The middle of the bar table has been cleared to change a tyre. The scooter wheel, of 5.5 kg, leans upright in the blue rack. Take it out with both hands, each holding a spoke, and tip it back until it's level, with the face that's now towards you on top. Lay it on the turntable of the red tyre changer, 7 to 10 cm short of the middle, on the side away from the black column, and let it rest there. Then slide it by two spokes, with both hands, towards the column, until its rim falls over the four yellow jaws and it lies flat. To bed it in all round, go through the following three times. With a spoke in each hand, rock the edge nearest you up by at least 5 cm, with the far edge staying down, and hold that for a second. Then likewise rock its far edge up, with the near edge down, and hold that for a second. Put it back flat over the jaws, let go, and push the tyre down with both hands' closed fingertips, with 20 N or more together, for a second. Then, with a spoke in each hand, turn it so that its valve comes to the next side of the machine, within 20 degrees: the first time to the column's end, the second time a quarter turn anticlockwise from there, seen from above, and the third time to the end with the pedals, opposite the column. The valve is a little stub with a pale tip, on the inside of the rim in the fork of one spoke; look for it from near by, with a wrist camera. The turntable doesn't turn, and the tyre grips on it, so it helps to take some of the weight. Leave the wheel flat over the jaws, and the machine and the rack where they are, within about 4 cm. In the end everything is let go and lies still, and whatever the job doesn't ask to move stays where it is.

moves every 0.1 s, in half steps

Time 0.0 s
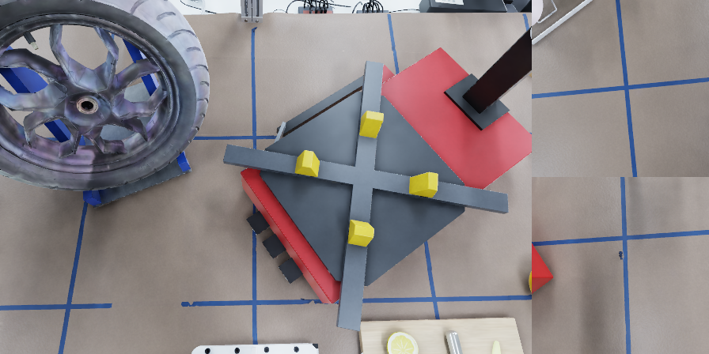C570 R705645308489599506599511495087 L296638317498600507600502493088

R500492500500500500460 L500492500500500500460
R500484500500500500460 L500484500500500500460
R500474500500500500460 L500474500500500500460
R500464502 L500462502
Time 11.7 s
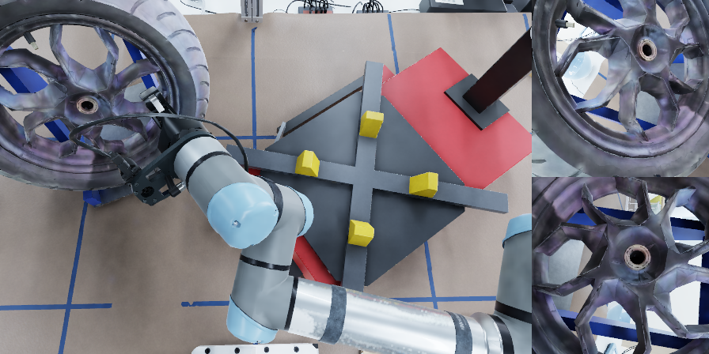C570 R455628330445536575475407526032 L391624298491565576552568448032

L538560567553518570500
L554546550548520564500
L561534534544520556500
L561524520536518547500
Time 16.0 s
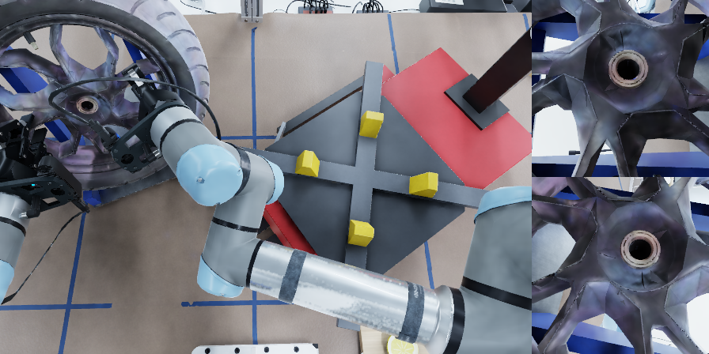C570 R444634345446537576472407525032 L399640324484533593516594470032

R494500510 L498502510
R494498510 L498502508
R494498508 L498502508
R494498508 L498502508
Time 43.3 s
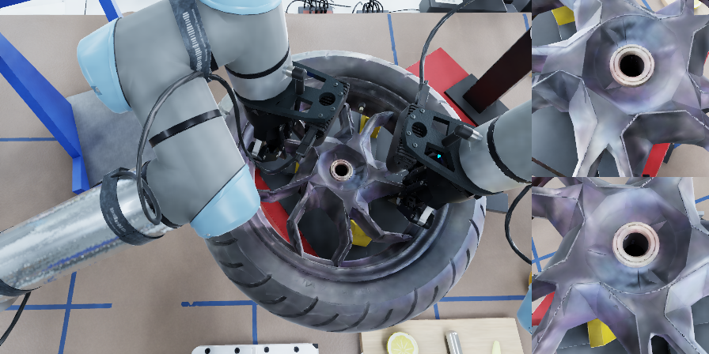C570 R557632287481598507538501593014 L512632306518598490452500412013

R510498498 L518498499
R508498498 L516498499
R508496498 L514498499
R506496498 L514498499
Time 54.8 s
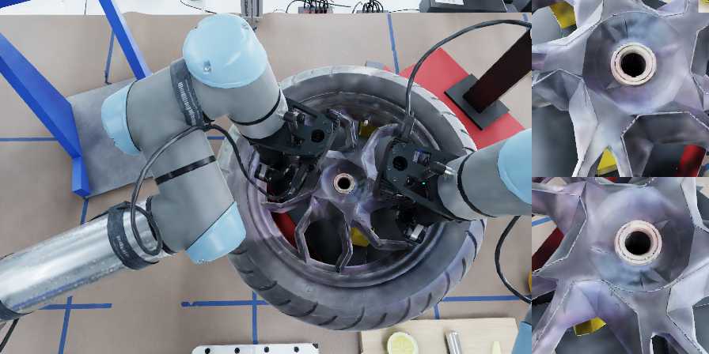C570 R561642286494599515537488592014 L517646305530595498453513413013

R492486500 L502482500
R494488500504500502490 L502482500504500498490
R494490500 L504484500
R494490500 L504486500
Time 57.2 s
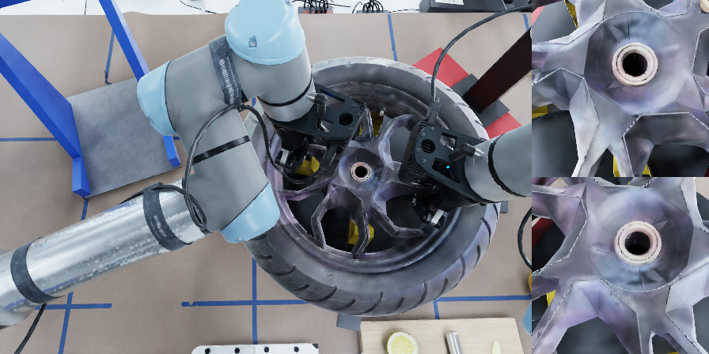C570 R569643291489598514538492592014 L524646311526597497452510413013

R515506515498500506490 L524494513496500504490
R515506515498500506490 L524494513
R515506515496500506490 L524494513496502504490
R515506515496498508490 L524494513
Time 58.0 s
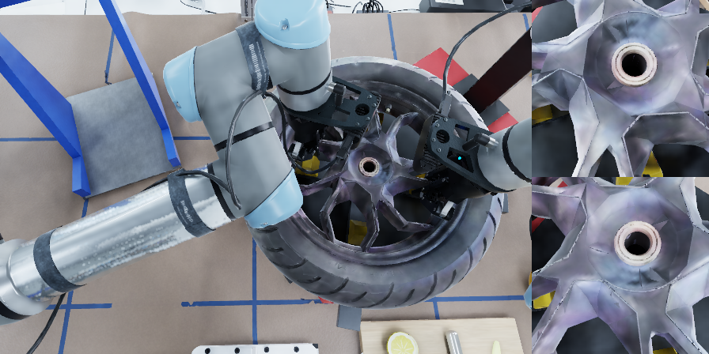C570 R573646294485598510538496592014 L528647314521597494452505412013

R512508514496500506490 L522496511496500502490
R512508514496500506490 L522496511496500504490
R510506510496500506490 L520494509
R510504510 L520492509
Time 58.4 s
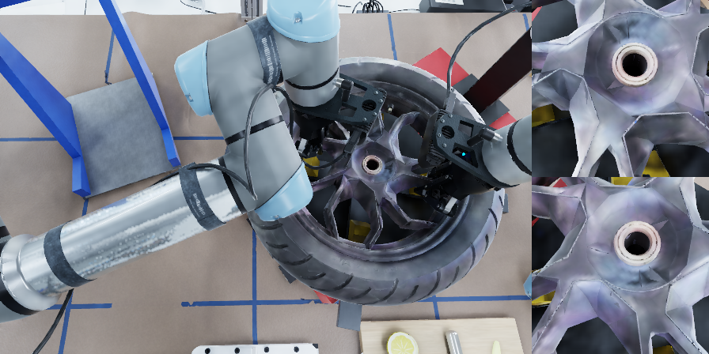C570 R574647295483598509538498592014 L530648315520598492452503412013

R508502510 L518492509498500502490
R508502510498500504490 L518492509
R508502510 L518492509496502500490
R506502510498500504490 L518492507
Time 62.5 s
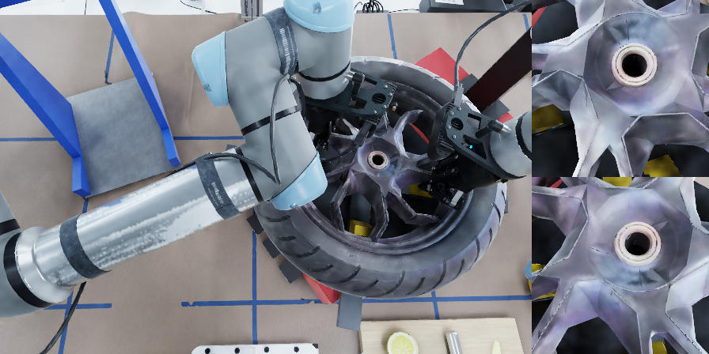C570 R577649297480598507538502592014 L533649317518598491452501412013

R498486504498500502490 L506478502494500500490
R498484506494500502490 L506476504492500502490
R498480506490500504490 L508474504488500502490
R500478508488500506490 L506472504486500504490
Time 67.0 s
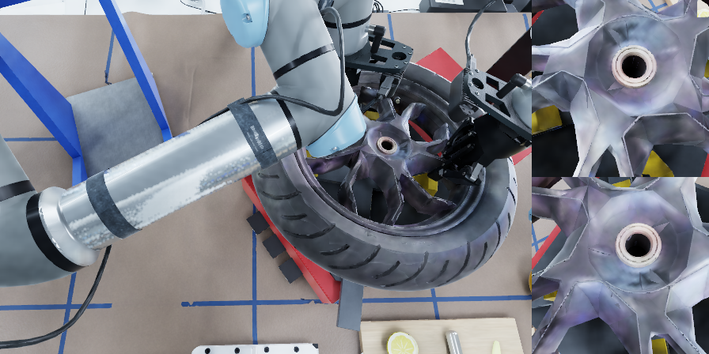C570 R578641300471595488537522590014 L534641320509596472452479415013

R513476526 L511472526
R515472531 L513466530
R517464537 L515462531
R519462539 L515456535
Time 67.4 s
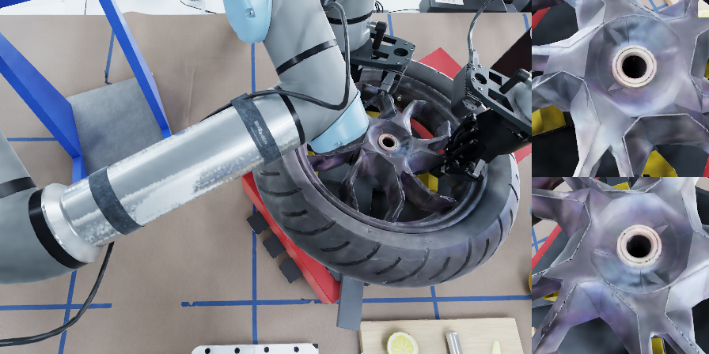C570 R579639301471595488536522590014 L535640321509596472452479415013

R522458543 L519448541
R520458543 L517446541
R519466537 L517452535
R517468533 L515458531
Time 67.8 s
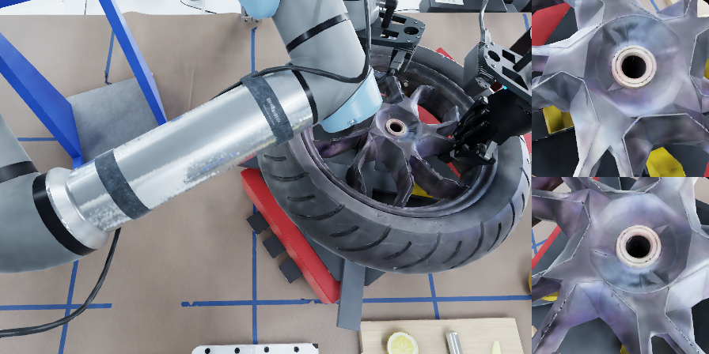C570 R581635306471595488536522590014 L537636325509596472452479415013

R517470533 L515460531
R513478526 L511468524
R511484518 L509474518
R506492512 L506482512
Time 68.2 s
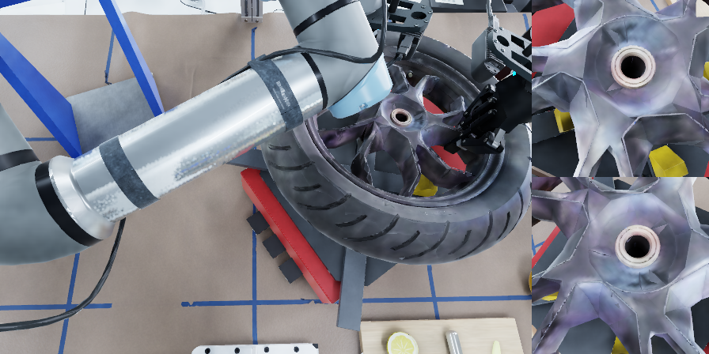C570 R583632309471595488536522590014 L538632328509596472452479415013

R504496508 L504486508
R504498506 L502488506
R502498504 L502490504
R502498504 L502490504
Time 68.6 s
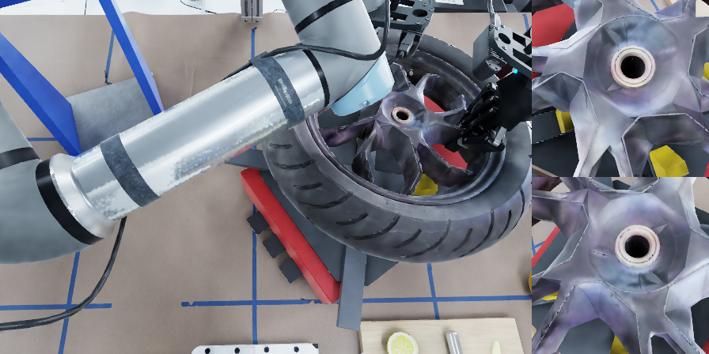C570 R583631309471595488536522590014 L539632329509596472452479415013

L502490504
L502490504
L502490504
R500496502 L504484502
R496494500 L506476502
R494494496 L504476498
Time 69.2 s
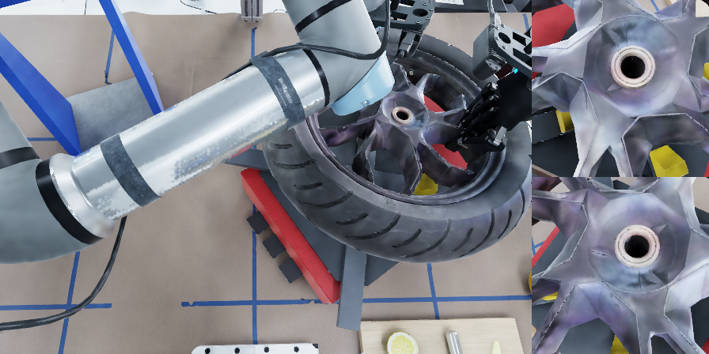C570 R583631309471595488537522590014 L539631329509596472452479415013

R492494490 L502478492
R489494484 L497480486
R487496478 L495484480
R487498474 L491492474
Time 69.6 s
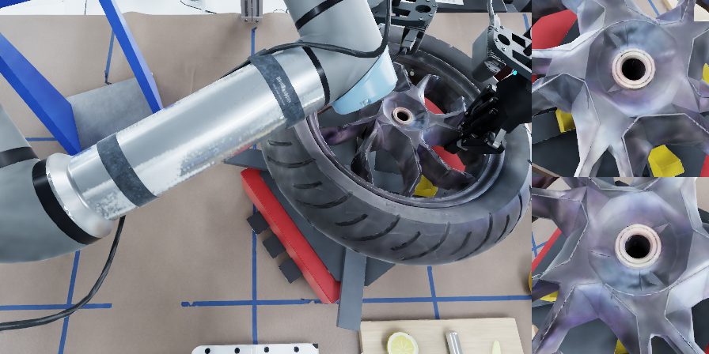C570 R582631308471595488537522590014 L538629328509596472452480414013

R485498473 L491496470
R485498473 L489498468
R485498473 L489498468
R487504474 L489502468500500500490
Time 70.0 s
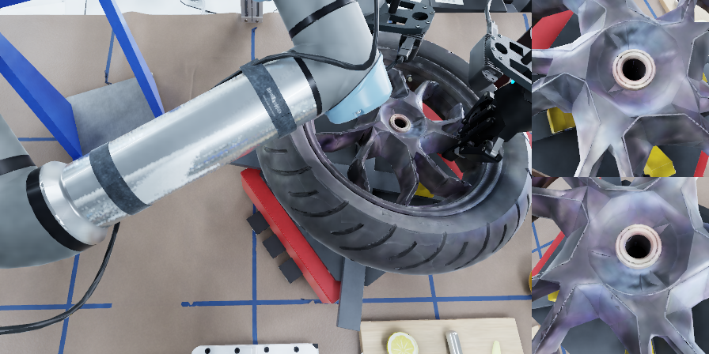C570 R581631305471595488537522590014 L537629325509596472452480414013

R487508476504500500490 L491508470502500500490
R487514478 L491512472504500498490
R489518478506500498490 L491516474506500498490
R489520480508500498490 L493520476506500498490
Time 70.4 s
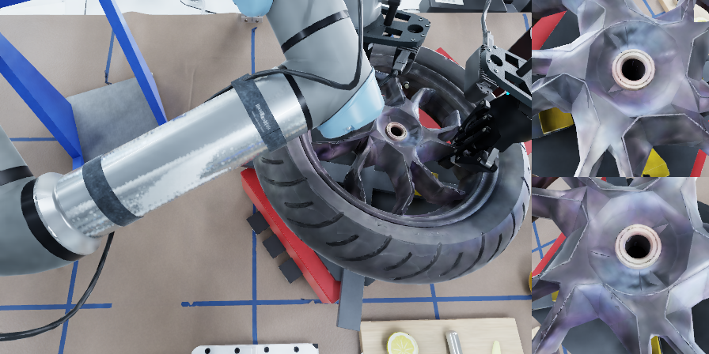C570 R579632302471595489537521591014 L536630322509596474452481414013

R489520480508500496490 L493520478506500496490
R489522482508500496490 L493522478506500496490
R489522482508500496490 L493522478508500496490
R491524484508500496490 L495524482508500496490
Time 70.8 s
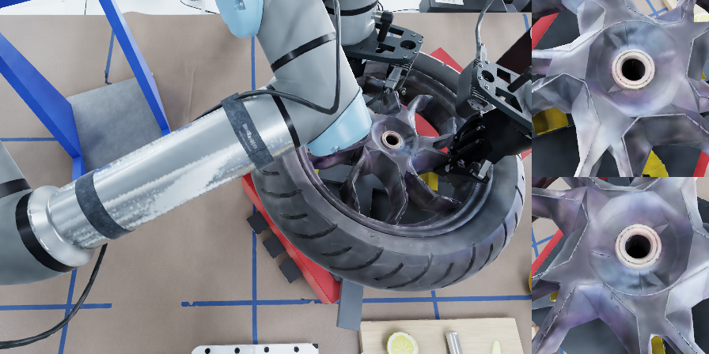C570 R578635299473596493537517591014 L534633319511597477452485414013

R494524488510500496490 L495524484508500496490
R494526492510500496490 L500526490508500496490
R496526496510500498490 L500526494508500496490
R498522498508500498490 L502520496508500496490
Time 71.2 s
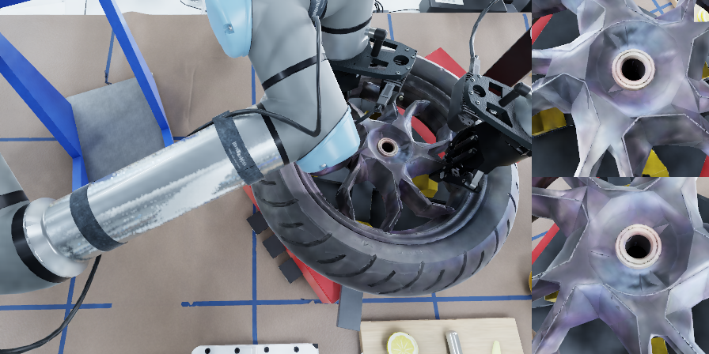C570 R577638298475597497538513592014 L534637318512597480451489413013

R498520500508500498490 L502520498508500496490
R498520500508500498490 L502518498506500496490
R498518500508500498490 L502518498506500496490
R498518500506500498490 L502518498506500496490
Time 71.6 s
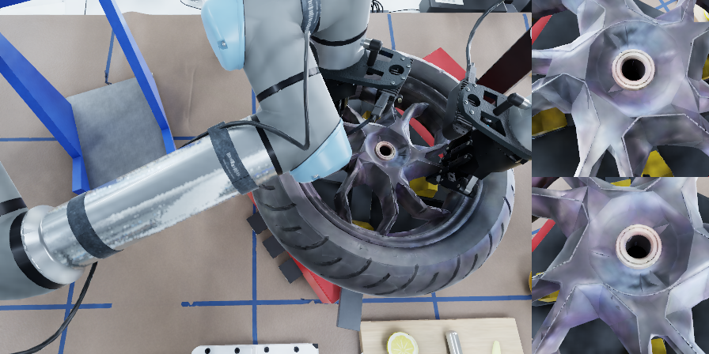C570 R577641298476597499538510592014 L534639318513598483451492413013

R498516500506500498490 L502516498506498498490
R498516502506500498490 L502516498
R498514502 L502514500504498498490
R498510502 L502510500
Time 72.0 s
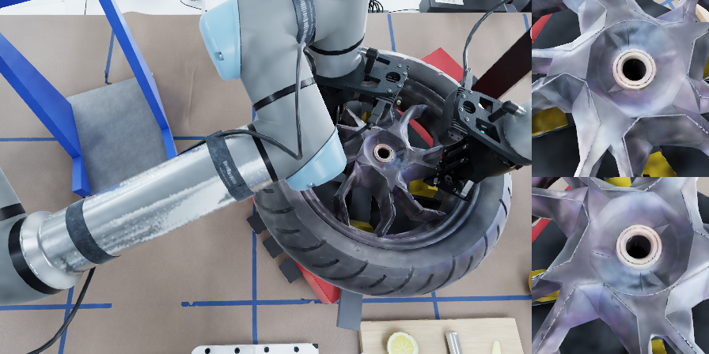C570 R577643298477597502538507592014 L534641318514598486452494413013

R498510502504500498490 L502508500504500498490
R498510502 L502508498
R500510502 L502508498
R500510502504500498490 L504508498
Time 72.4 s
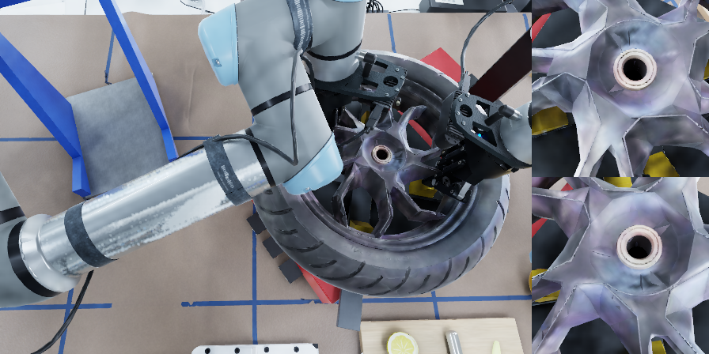C570 R577644298478597503538506592014 L534643318515598487452496413013

R500510502 L504506498502500498490
R500510502 L504506498
R500508502 L504506498
R500508502504500500490 L502504498502500498490
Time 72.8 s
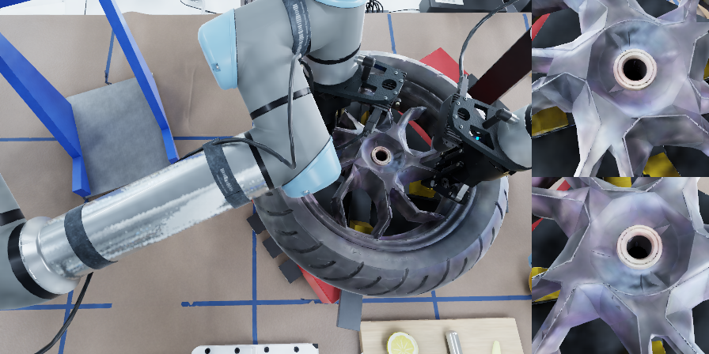C570 R577645298478598504538505592014 L534644318515598488452497413013

R500508502 L502504498
R500508502 L502506498504500498490
R500506502 L502504498
R500506502 L502504498
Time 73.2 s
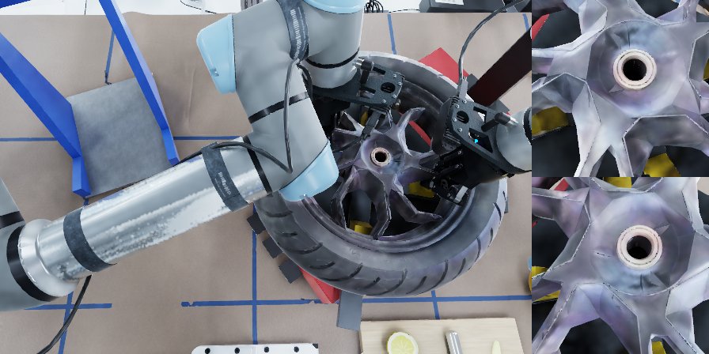C570 R577646298478597505538503592014 L534645318516598489451498413013

R500506502 L502504498
R500508502 L502506500
R498508502 L502506500
R498506502 L502504500
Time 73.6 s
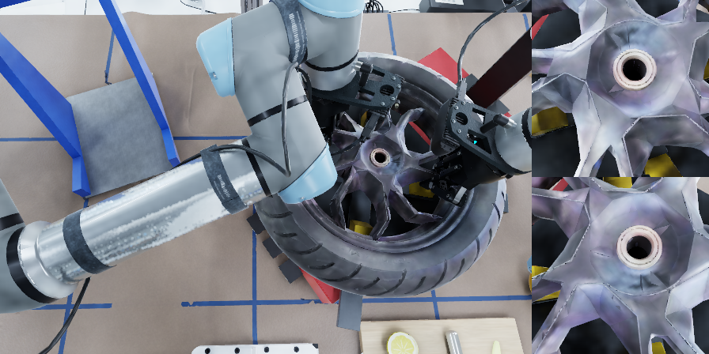C570 R577647298478597505538503592014 L534645318516598490451499413013

R500504502
hold
hold
R500500502502500500514 L502498500498500500514
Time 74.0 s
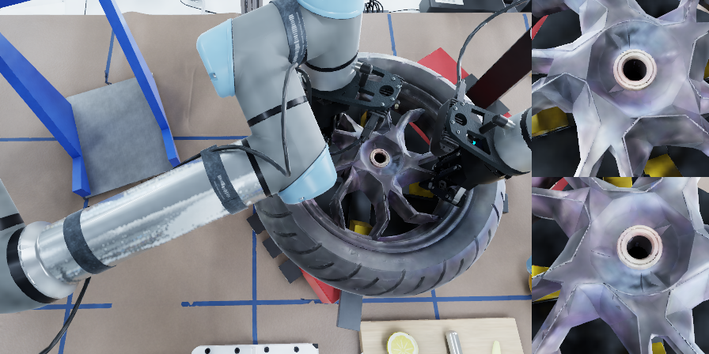C570 R577647298478597505538503592014 L534646318516598490451499413013

R500500502500500500510 L502496500500500500511
R500500502500500500510 L502494500500500500511
R502500502500502500510 L502492502500500500511
R504500502500502500508 L500490504500500500509
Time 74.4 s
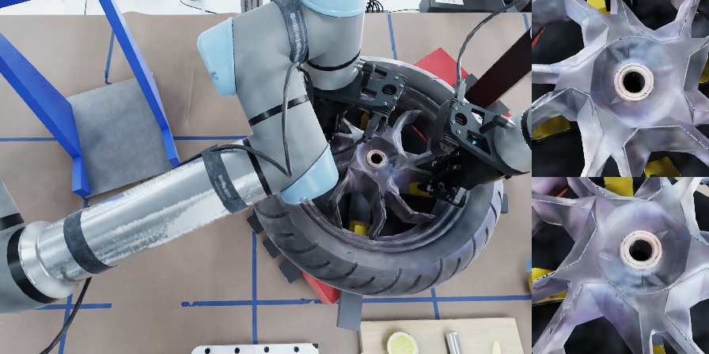C570 R576647298478597506538503593024 L535644318517598490451500413025

R508504502 L494498504
R508504502 L492498504
R506504502 L494500504
R504504502 L494502502
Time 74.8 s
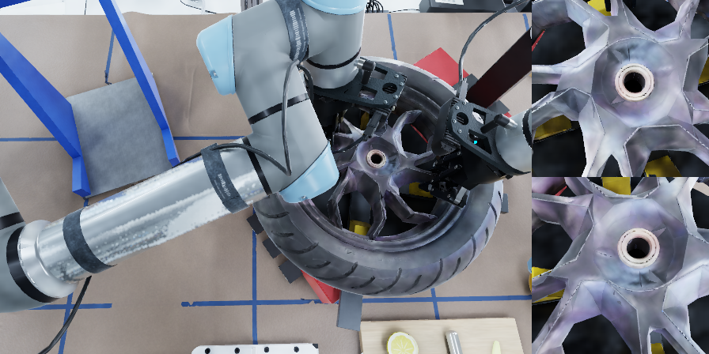C570 R577647298478597506538503592024 L535644318517598490451500413024

L494504502
L494504502
L494504502
L494504502
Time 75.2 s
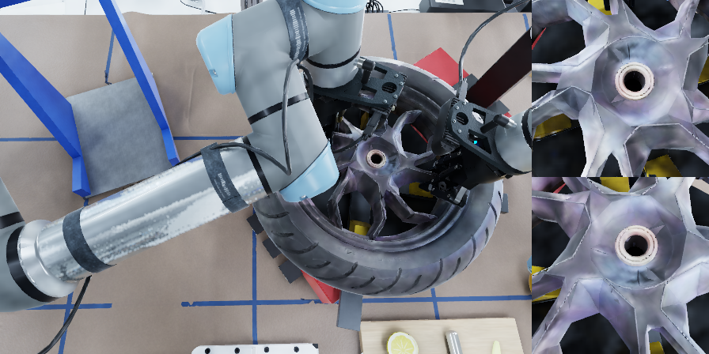C570 R577647298478597506539503592024 L534644318517598490451500413024

L496504502
hold
hold
hold
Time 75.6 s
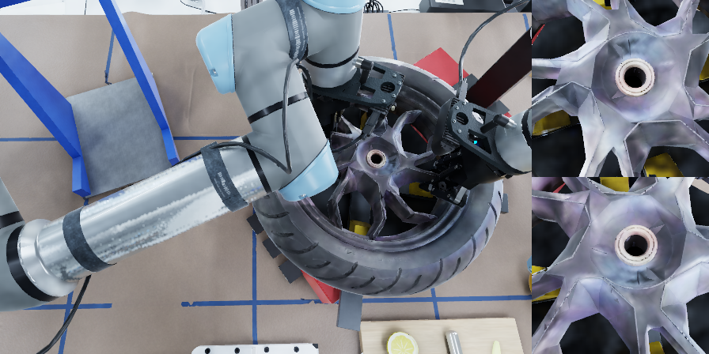C570 R577647298478597506539503592024 L534644318516598490451499413024

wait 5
R500498498500500498500 L498498500
R500500498502502496500 L496500500500502500500
L492500500500504498500
R500500498504504496500 L490502502
R500502498502504496505 L490508502500504498505
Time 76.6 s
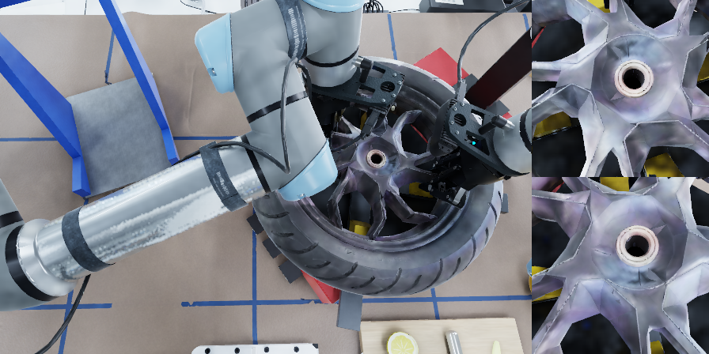C570 R577647298480598507539502592024 L534644318517598490450500413024

R498504500502502498505 L490512502500502500505
R500506500500502498505 L492514502500502500505
R498506500500500500505 L492516502500500500505
R498506500 L494518502
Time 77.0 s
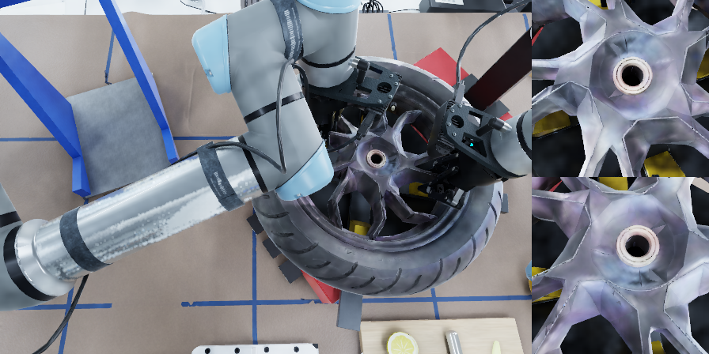C570 R577647298481598508540501592029 L533645319517598490449500414029

R500506502 L494518500
R500506502 L494516500
R500506502 L494516498
R500506502 L494516498
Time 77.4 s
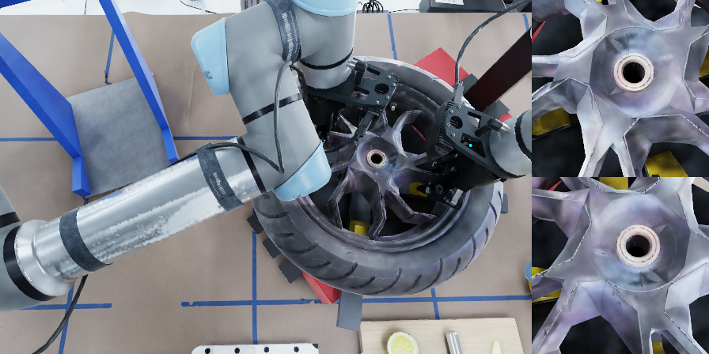C570 R577648298481598508540501592029 L533646319518598490450500414029

R500506502 L496516498
R500504500 L496516498
R500504500 L496516498
L496516498
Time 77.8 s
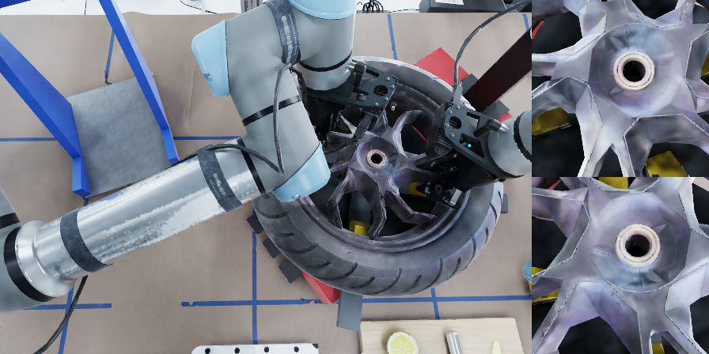C570 R577649298480598508540501592029 L533647319518598490450500414029

R500504500 L496516498
L494516498
R500504500 L494516498
L494516498
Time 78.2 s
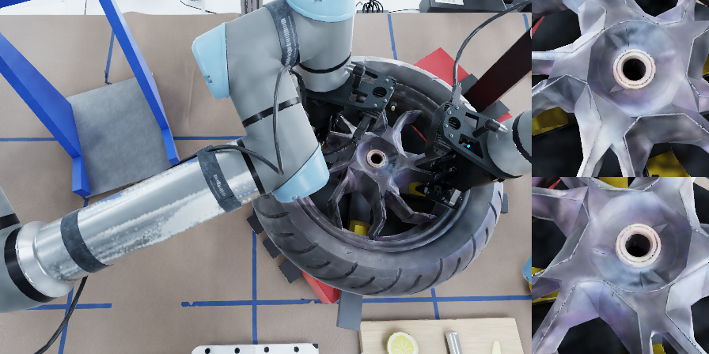C570 R577649298480598507540501592029 L533648319518598490450500414029

L496514498
L496512498
L496510498
L496510498
L496508498
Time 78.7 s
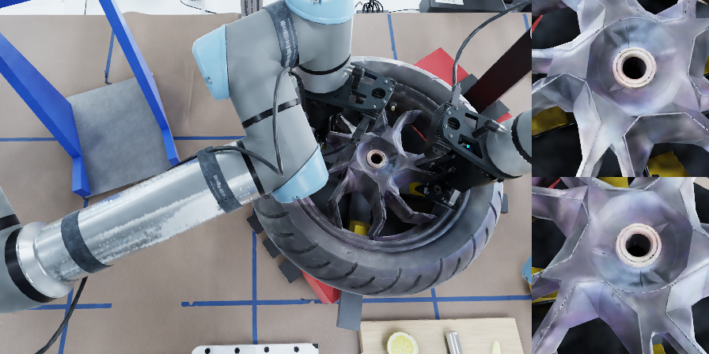C570 R577649298480598507540501592029 L533648319518598490450500414029

L496508498
L496506498
L498504498
hold
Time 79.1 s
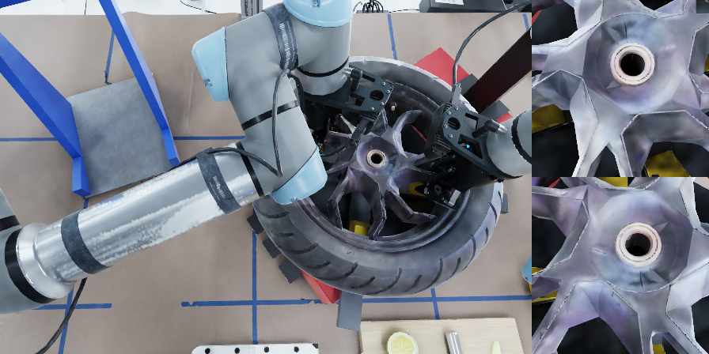C570 R577649298480598507540501592029 L532649319517598490450500414029

hold
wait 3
R500502500500500500495 L502500502500500500495
R498504500500500500495 L502502500500502500495
R498506502500500498495 L502504500500502498495
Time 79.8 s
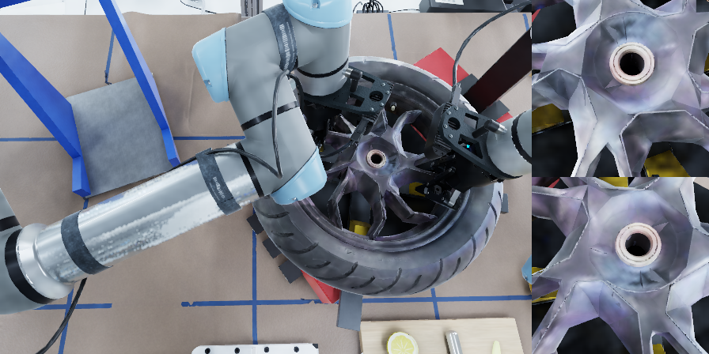C570 R577649298481598507540501592027 L532650319517598490450500414028

R498506502 L502504500
R498506502502500498495 L504504500500500498494
R498506500 L502506500
R500504500500500500493 L500506500500500500493
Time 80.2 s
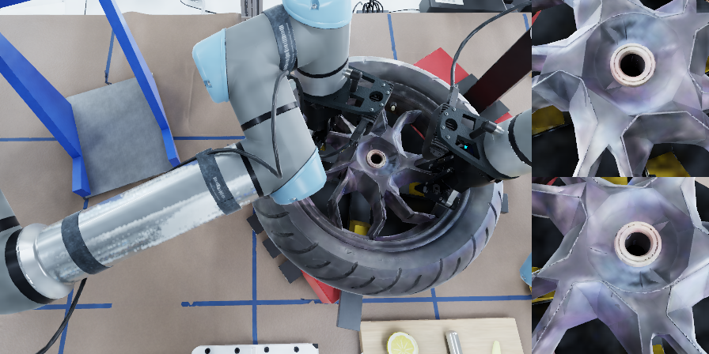C570 R577650298481598508540500592023 L533650319518598490449500414023

R500500500500500500493 L500502500500500500493
R500500500500500500492 L498502500500500500492
R500500500500500500494 L498500500500500500494
hold
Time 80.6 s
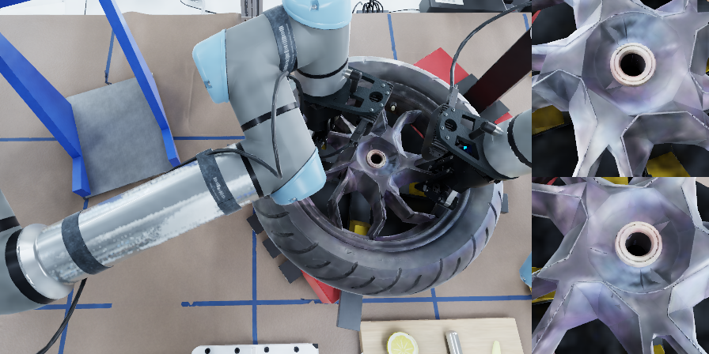C570 R577650298481598508540500592016 L533650319518598490449500414016

hold
hold
hold
R500500500500500500486 L500500500500500500486
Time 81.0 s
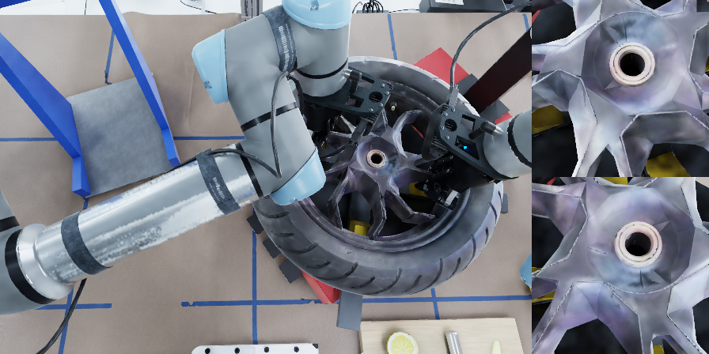C570 R577650298481598508540500592014 L533650319518598490449500414014

R500500500500500500486 L500500500500500500486
R500500500500500500486 L500500500500500500486
hold
L500500500500500500487
L500500500500500500487
R498496496 L506494498500500500487
R498492494 L510488494
R498492494 L512486494
R498490494 L510484494
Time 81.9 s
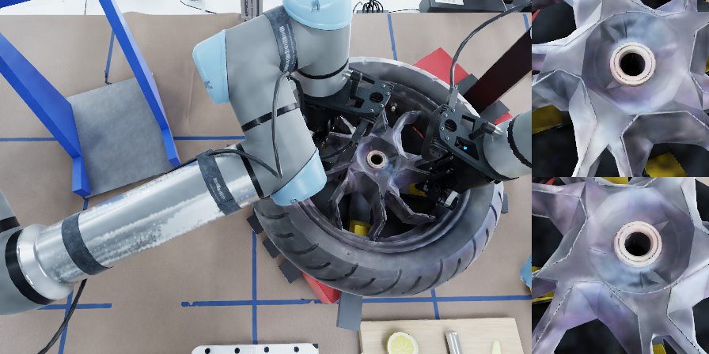C570 R577650298482598508540500592014 L533650318517598490450500414013

R498488496 L510484498
R498486498 L510482500
R496486500 L510480502
R498484500 L510478502
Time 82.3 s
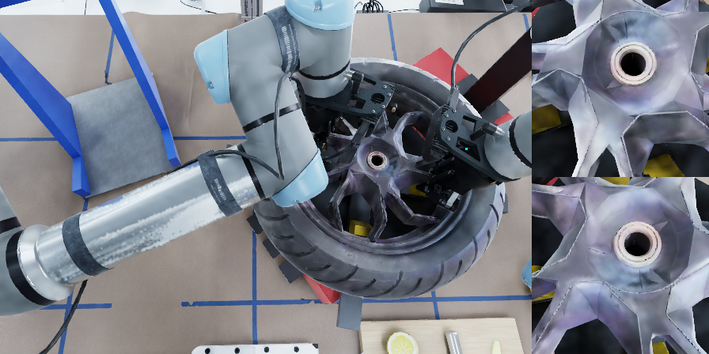C570 R577650297482598507540500592014 L533650318517598489450499414013

R498484502500500502490 L510476504500500500490
R498482504496500504490 L510474504498500500490
R498480504494500504490 L510470506494500502490
R498478506492500506490 L510468508492502502490
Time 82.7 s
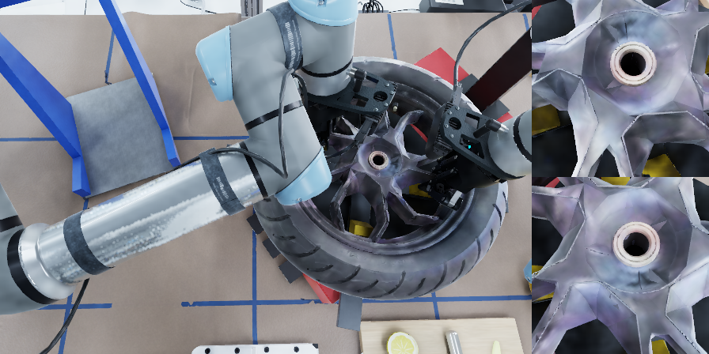C570 R577648297481598506540502591014 L533649317516598488450497413013

R496476508490500508490 L510466510490502504490
R498474508488500508490 L510464510488502504490
R498472508486500508490 L512462512486500504490
R498472508486500508490 L512462512486500504490
